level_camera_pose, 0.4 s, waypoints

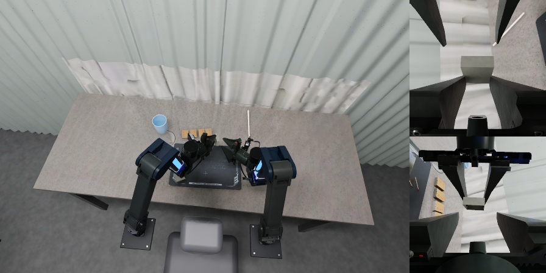R 89 960 483, -72 16 68, 5 -96 28, 57. L 43 973 519, 65 26 72, -10 96 -26, 31. Camera 1161, 0 88 48, 100 0 0
R522740371428516568505404528057 L511743380565526572490596474031

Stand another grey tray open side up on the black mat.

R522740371428516568505404527057 L512742381563524574496596472021
